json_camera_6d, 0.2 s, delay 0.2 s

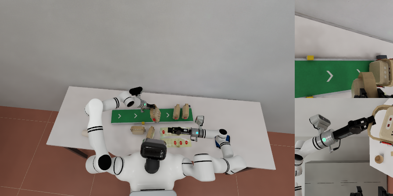R 148 212 1128, -99 -7 14, 9 50 86, 34. L 35 74 1262, 44 19 88, 89 -18 -41, 22. Camera 1398, -2 -49 -87
{"right": {"position": [0.148, 0.212, 1.128], "rotation": [0.127, -0.864, 0.488, 0.086, 0.500, 0.862], "gripper": 0.034}, "left": {"position": [0.035, 0.074, 1.262], "rotation": [-0.073, -0.965, 0.251, 0.894, -0.175, -0.412], "gripper": 0.022}}

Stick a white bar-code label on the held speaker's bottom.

{"right": {"position": [0.151, 0.211, 1.129], "rotation": [0.127, -0.864, 0.487, 0.089, 0.499, 0.862], "gripper": 0.035}, "left": {"position": [0.090, 0.076, 1.278], "rotation": [0.102, -0.995, -0.003, 0.942, 0.097, -0.322], "gripper": 0.001}}
